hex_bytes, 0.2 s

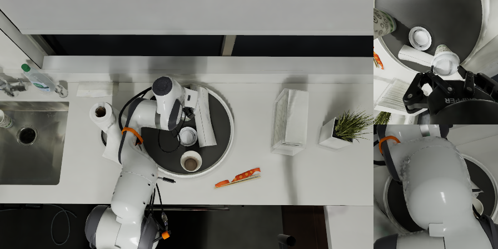R -5 1233 448, 23 96 15, -53 0 85, 77. Camera 1389, 0 96 28, 100 0 0

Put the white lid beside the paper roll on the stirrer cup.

80A7F47FA7F581180A002
